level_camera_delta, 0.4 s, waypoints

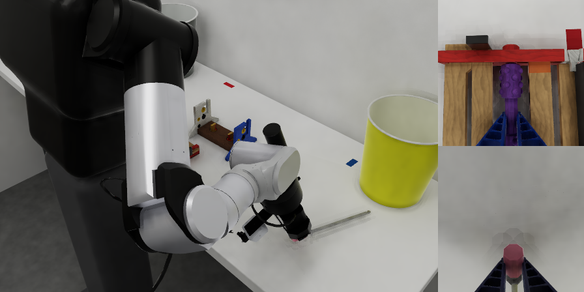R 179 791 667, 28 95 12, -39 0 92, 18. L -164 797 1006, 34 87 -37, -73 0 -68, 13. Camera 822, -1 62 78, 100 1 0

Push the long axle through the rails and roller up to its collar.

R452451541490424509485 L500500500500500500487
